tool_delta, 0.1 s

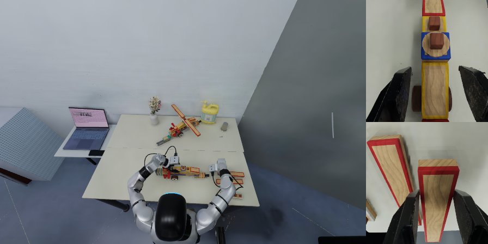R 284 1015 370, 24 97 -2, 7 0 100, 31. L -36 914 369, 71 70 -3, -4 -1 -100, 51. Camera 1066, 0 76 65, 100 1 0

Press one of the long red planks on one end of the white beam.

R479470501500498500469 L500500500500500500501
